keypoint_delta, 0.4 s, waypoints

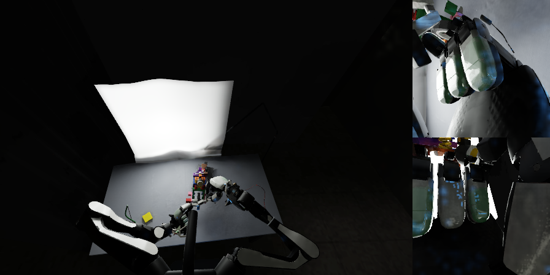R 20 937 330, -86 38 -34, 33 -8 -94, 15, tips 44 90 63, 48 53 71, 19 76 -1, 32 72 -13, 47 73 -29. L -83 982 287, 40 -17 90, 36 93 2, 20, tips 15 -94 65, 20 -50 71, 9 -76 -4, 27 -74 -14, 44 -77 -30. Camera 1200, 1 78 63, 100 -1 0

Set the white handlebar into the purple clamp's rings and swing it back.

R506502500501494490490496518t500500500 L499500476505504499499489497t500499500i500500500
